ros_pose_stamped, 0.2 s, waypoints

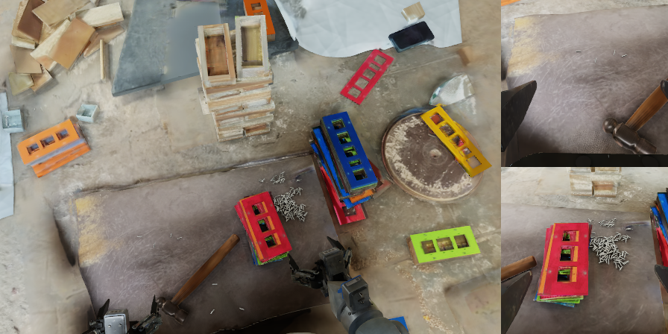R 306 -215 200, 82 11 -57, 13 -99 -1, 101. L 301 204 188, 80 -14 -59, -17 -99 -1, 101. Camera 105 -19 1161, 41 -11 -91, -26 -96 0
right_pose: {position: {x: 0.3064, y: -0.2146, z: 0.2000}, orientation: {x: -0.883, y: -0.056, z: -0.464, w: 0.034}}
right_gripper: {position: 0.1014}
left_pose: {position: {x: 0.3011, y: 0.2041, z: 0.1882}, orientation: {x: 0.888, y: -0.078, z: 0.452, w: 0.036}}
left_gripper: {position: 0.1014}

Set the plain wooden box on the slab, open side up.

right_pose: {position: {x: 0.3172, y: -0.2119, z: 0.2066}, orientation: {x: -0.883, y: -0.056, z: -0.464, w: 0.034}}
right_gripper: {position: 0.0618}
